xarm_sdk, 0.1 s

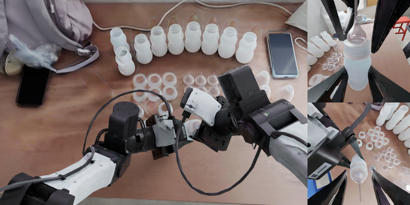R 252 -13 159, 19 56 -81, 93 -36 -2, 56. L 255 18 100, 33 -85 -41, -94 -27 -20, 45. Camera 3 9 839, 41 12 -91, 7 -99 -10
right.set_servo_cartesian([251.9, -12.8, 158.7, -178.4, -36.3, 68.2])
right.set_gripper_position(486)
left.set_servo_cartesian([255.2, 17.7, 100.3, -153.9, -62.8, -97.8])
left.set_gripper_position(388)

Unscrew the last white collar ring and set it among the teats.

right.set_servo_cartesian([251.7, -12.7, 158.3, -178.3, -36.3, 68.2])
right.set_gripper_position(454)
left.set_servo_cartesian([255.0, 17.9, 100.1, -153.7, -62.9, -98.0])
left.set_gripper_position(0)
